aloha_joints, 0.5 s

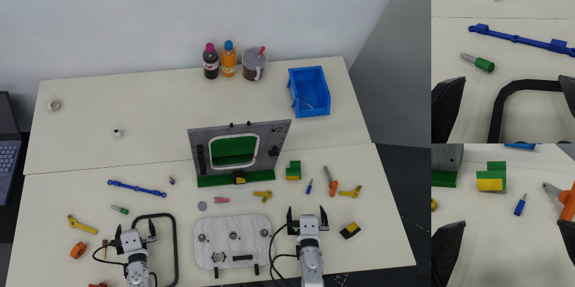R joints 6 -10 -10 -24 1 28 3, 309 -246 49, 94 -16 -30, -10 -98 19, 83. L joints 4 11 17 -20 -9 31 -4, 310 268 40, 93 16 -33, 16 -99 -5, 83. Camera 79 22 1017, 44 -2 -90, -8 -100 -2
[0.065, 0.199, 0.295, -0.351, -0.149, 0.539, -0.073, 1.00, 0.105, -0.170, -0.173, -0.411, 0.018, 0.490, 0.044, 1.00]

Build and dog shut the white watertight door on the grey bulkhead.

[0.065, 0.199, 0.295, -0.351, -0.149, 0.539, -0.073, 1.00, -0.077, -0.142, -0.137, -0.158, -0.029, 0.379, -0.019, 0.78]
